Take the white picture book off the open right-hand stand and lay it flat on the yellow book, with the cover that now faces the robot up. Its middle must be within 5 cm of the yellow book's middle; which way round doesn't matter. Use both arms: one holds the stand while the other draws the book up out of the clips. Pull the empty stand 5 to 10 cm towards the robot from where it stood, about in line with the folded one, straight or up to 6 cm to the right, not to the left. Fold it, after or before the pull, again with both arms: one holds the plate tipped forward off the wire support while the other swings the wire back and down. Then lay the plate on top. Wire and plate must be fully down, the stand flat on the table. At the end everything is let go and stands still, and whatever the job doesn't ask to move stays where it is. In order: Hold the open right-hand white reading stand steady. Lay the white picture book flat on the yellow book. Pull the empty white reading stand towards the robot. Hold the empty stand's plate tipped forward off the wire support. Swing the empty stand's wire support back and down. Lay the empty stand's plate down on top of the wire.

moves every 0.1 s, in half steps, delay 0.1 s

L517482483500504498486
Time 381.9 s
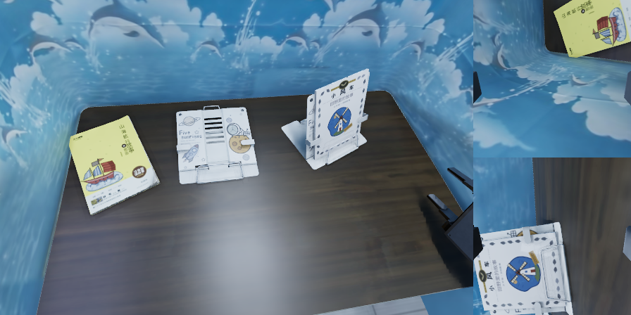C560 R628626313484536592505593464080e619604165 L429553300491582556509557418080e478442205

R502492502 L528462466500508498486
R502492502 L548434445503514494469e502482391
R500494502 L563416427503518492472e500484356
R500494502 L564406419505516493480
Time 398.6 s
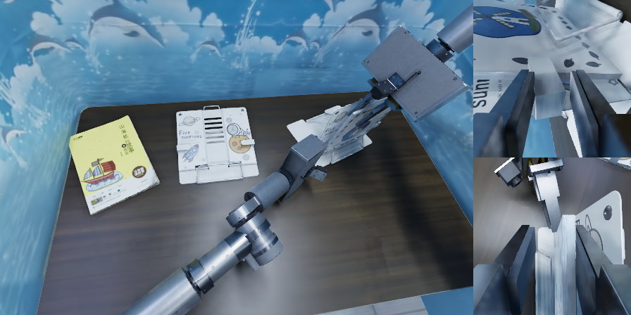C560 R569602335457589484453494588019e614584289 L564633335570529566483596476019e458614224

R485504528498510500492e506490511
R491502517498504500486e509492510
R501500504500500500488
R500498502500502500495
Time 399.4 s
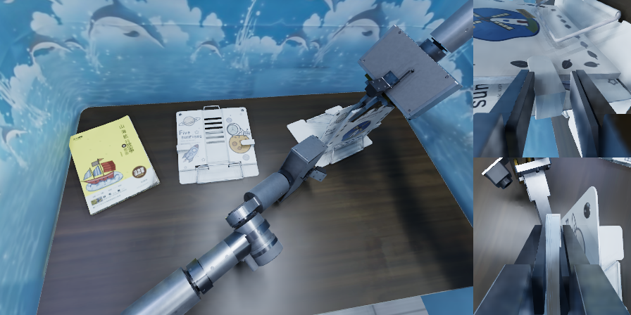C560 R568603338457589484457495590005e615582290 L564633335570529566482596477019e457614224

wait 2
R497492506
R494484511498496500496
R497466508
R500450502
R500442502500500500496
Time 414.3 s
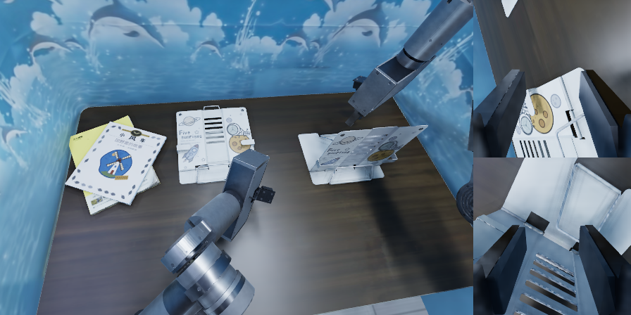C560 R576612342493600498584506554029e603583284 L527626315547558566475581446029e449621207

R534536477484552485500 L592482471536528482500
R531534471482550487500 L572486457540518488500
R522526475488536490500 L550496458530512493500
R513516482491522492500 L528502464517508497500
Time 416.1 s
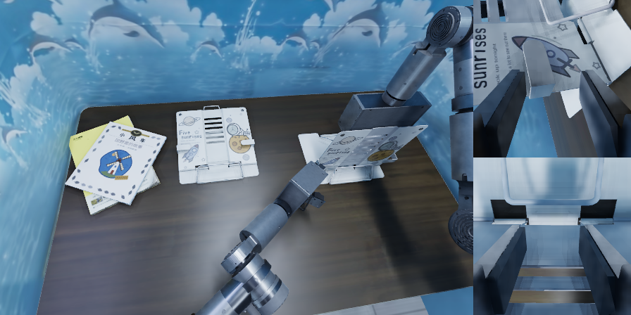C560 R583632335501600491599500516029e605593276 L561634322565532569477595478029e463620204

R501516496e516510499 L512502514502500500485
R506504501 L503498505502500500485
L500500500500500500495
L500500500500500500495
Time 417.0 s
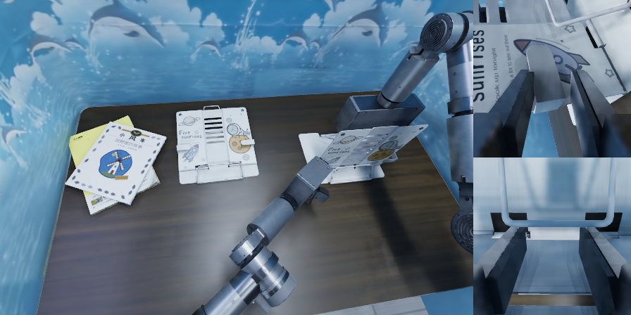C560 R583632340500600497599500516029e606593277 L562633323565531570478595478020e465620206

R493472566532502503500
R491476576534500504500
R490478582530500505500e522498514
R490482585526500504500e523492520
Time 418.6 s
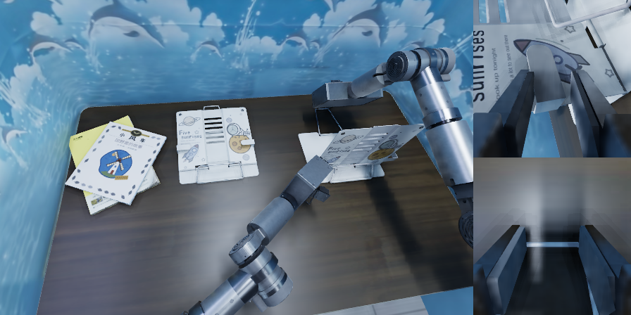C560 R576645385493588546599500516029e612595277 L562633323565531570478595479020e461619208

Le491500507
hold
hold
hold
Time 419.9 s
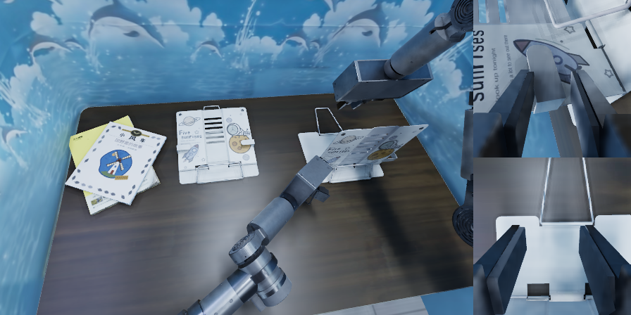C560 R574608353496596528599500515029e605590280 L562633323565531570477595479020e460619209

R485398408490500498500
R486434400494498499500
R489468395
R493514418
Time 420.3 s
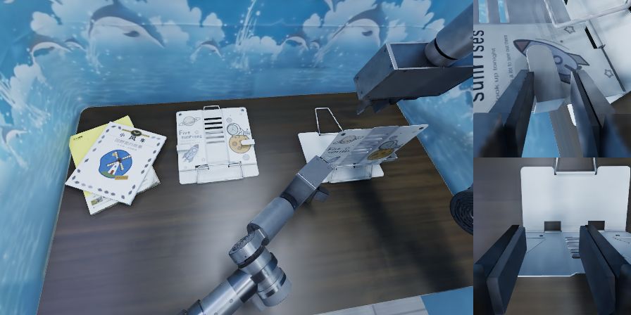C560 R572593331497597523599500515029e601587280 L562633323565531570477595479020e460619209

R495544446 Le491500507
R499554471 Le491500507
R499552492e522532479
R498530512e520510501 L499500504497498495500
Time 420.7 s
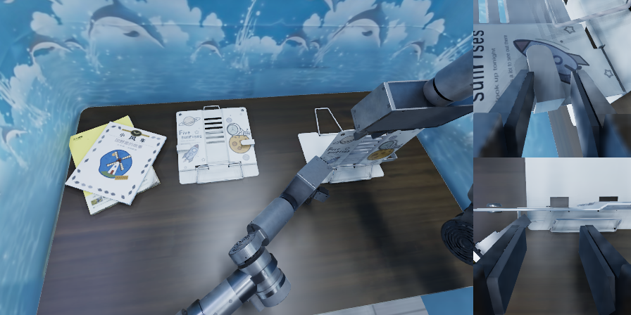C560 R571603324496597525599500516029e601593274 L562633323565531570478595478020e460619210

R501508531 L499498506493498493500
R494500548 L496496513486494486490
R490500559504500501500 L496494522481490479490
R488514583510500502500 L497496532472486471492
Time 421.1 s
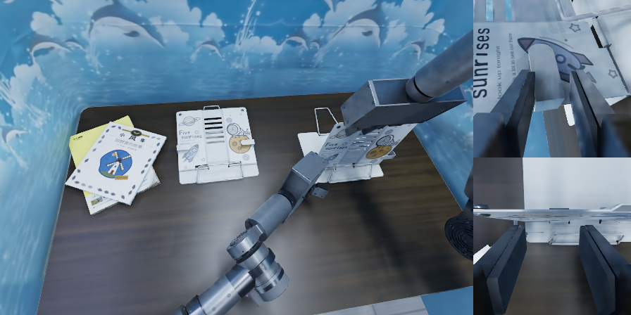C560 R569605333497597525599499516029e603593276 L561632326565531570489594469018e461618212

R485526605512500502500 L495496540465484464493
R487546601508502501500 L493504541449480479494
R486558595508502501500e522496516 L493510541434478497505
R489568579508500501500e525506508 L500496526464488500529e511470567
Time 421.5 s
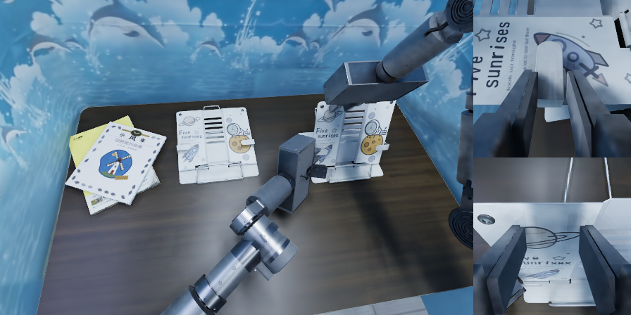C560 R566613356494594534599500515029e605591278 L560634334560547564510575435016e466616217

R497576568508500499500 L504494511494496499529e471490540
R495580552508500501500 L490498498502500502517
R495586540508500501500 L483488491502500502506
R498578524506500499500 L473478477500498500505
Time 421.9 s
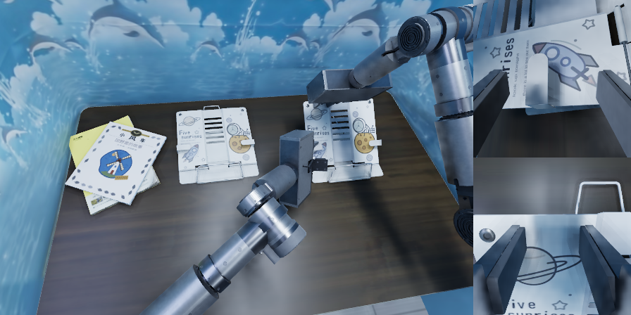C560 R564629369493591541599500516029e608594278 L559634334559550563510573432050e464614223

R500568514504500499500 L465470466e453514490
R501552508504500501500 L451462451500498500506e442518480
R502538502 L437452441502500500505
R500526500 L451462451
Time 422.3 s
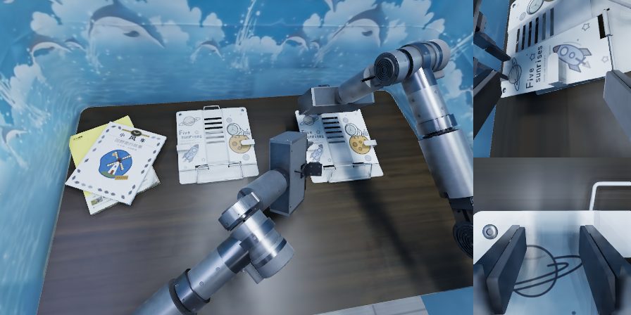C560 R564641372493590544599500516029e610597275 L549624324559550563510573433058e457616219

R500518500502500500500 L465480468
R500510500e514506500 L482490485
R500504498e513502506 L494498497e505502495
R504494501 Le507500497
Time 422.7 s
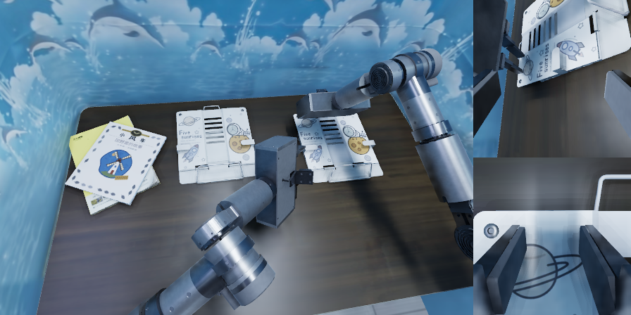C560 R563643372493589545599500516029e611598274 L545622319559550563510574433058e453618216

R502488500
R502472500500500500509
R500456498500500500509
R505430481500500500517
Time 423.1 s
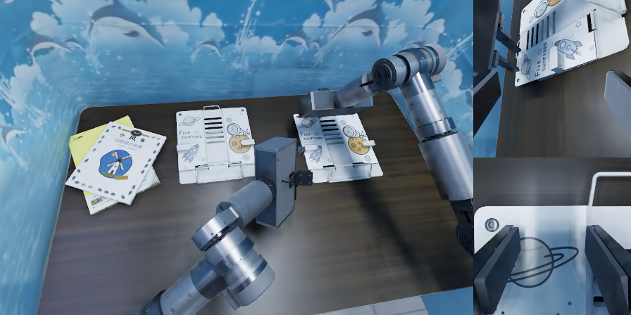C560 R564638371494590544599499516038e612597275 L545622319559550563510573432058e453618215

R512412462500500500515
R515414458502500500514
R513424460504500501511
R509446471502500500508
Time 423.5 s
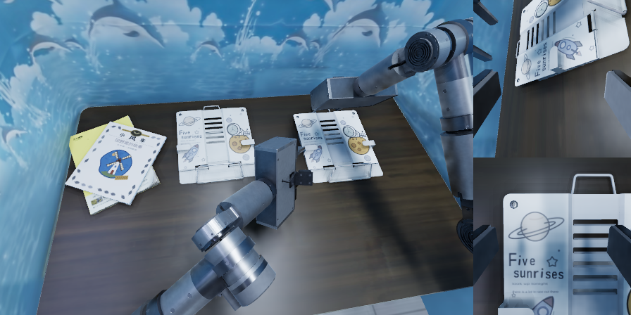C560 R567621361494590544599499516064e612597276 L545622319559550563511573432058e453618215

R505464483500500502505
R503482492
R500494500
hold
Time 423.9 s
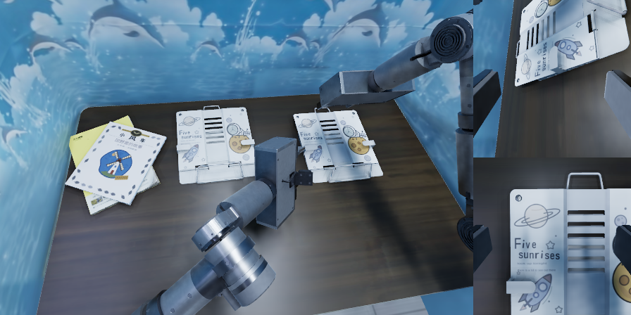C560 R568616359493590544599500516069e612596276 L545622319559550563511573432058e453618215

hold
hold
hold
hold
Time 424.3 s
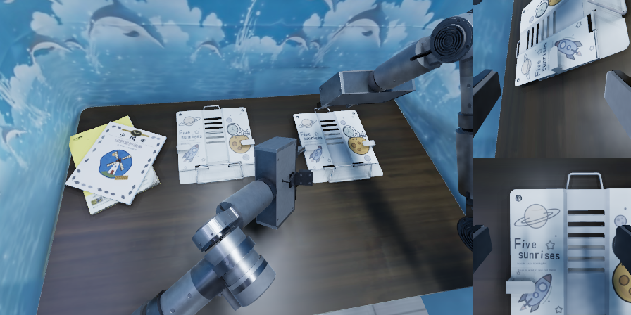C560 R568616359493590544599500516069e612596276 L545622319559550563511573432058e453618215

hold
hold
hold
hold
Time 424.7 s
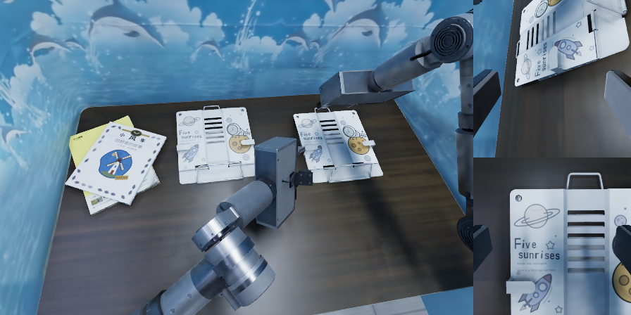C560 R568616359493590544599500516069e612596276 L545622319559550563511573432058e453618215

hold
hold
hold
hold
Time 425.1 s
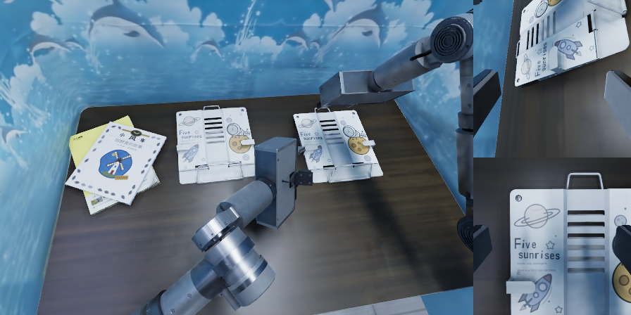C560 R568616359493590544599500516069e612596276 L545622319559550563511573432058e453618215

done
